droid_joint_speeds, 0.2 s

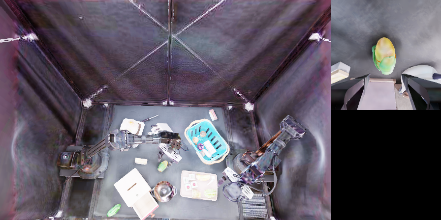R joints 42 -43 37 -2 61 2, -170 -273 271, -37 43 -82, -76 -65 -1, 62. L joints 11 42 -23 -23 94 -38, -7 22 70, -45 30 -84, -61 -79 5, 51. Camera -232 11 1256, 44 1 -90, 3 -100 0

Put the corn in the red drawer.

[0.00, 0.00, 0.00, 0.00, 0.00, 0.00, 0.00, -0.02, 0.05, 0.16, -0.01, -0.21, 0.07, 0.17]
